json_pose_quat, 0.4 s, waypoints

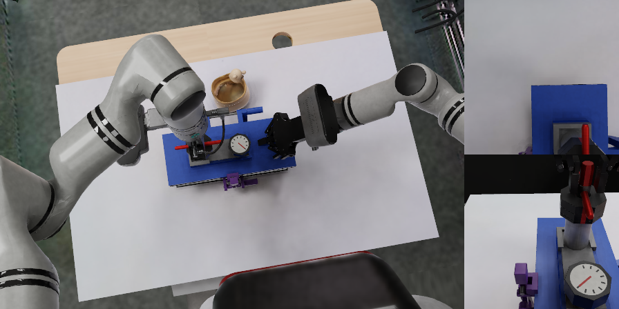R 324 -60 120, 0 70 -71, 100 0 1, 0. L 326 66 210, 0 -2 -100, 100 -3 0, 22. Camera 155 35 984, 18 -3 -98, -17 -98 0
{"right": {"position": [0.324, -0.060, 0.120], "rotation": [0.267, -0.652, -0.656, -0.271], "gripper": 0.000}, "left": {"position": [0.326, 0.066, 0.210], "rotation": [0.009, 0.718, 0.696, -0.009], "gripper": 0.022}}

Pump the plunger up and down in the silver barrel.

{"right": {"position": [0.324, -0.113, 0.152], "rotation": [0.268, -0.652, -0.655, -0.272]}, "left": {"position": [0.325, 0.069, 0.234], "rotation": [0.006, 0.718, 0.696, -0.008]}}
